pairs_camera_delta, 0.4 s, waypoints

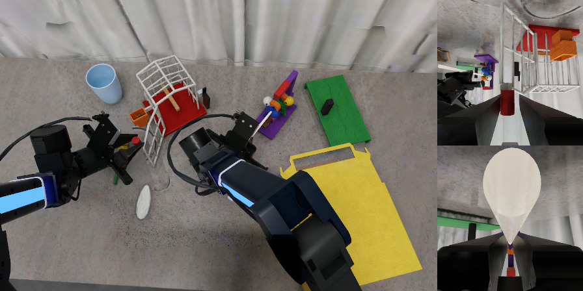R 76 -15 857, 50 -38 78, -80 -55 25, 5. L -187 -8 780, 68 -35 64, -65 -70 31, 24. Camera 873, -2 -39 -92

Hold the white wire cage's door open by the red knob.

R: position x=+9 y=+0 z=-39 rotation rx=+0.2 ry=-0.3 rz=-0.5 grip=-5 | L: position x=+0 y=+0 z=+0 rotation rx=+0.0 ry=+0.2 rz=+0.5 grip=-13
